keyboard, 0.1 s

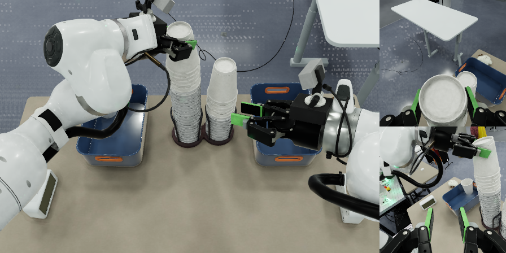R 95 606 429, -86 26 44, 51 33 80, 44. L -28 620 665, 62 49 61, 70 0 -71, 68. Camera 1058, -1 83 55, 100 2 0

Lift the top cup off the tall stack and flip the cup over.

L> r8
